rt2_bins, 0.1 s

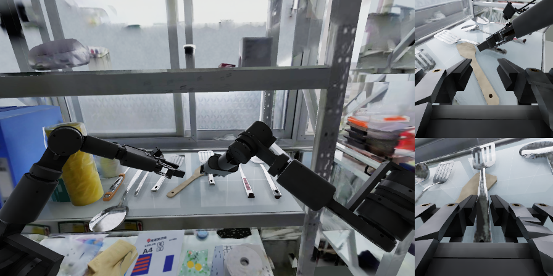R 759 9 27, 77 22 -60, 10 -97 -22, 21. L 684 127 82, 45 -72 -53, -85 -53 0, 44. Base. Camera 106 1 403, 95 3 -32, 2 -100 -2

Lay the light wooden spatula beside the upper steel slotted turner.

0 127 129 131 129 127 129 255 128 128 128 128 128 128 113 128 128 128
